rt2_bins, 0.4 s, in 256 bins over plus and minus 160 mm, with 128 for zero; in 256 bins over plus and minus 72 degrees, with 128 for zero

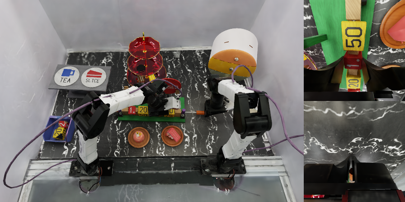R 262 -274 22, -9 -15 -98, -100 2 8, 6. L 273 -11 49, 9 -41 -91, -99 3 -12, 43. Camera -189 3 940, 51 1 -86, -1 -100 -2

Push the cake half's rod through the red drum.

0 128 132 132 128 127 127 244 128 127 128 128 128 128 167
